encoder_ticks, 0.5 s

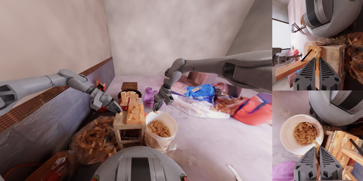R joints 54 -38 -116 -71 -36 69 25, 534 -148 505, 2 23 -97, -29 93 21, 14. L joints -37 65 94 -80 24 -73 -23, 473 140 557, 0 -67 -74, 0 74 -67, 13. Base. Camera 36 22 999, 86 -1 -51, -1 -100 0
2667,1617,732,1239,1638,2834,2327,14,1625,2786,3119,1139,2320,1212,1786,13,0,0,2048

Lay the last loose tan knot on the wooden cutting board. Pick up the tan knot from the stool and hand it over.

2698,1673,695,1260,1901,2677,2435,0,1594,2785,3166,1137,2332,1216,1816,5,0,0,2048
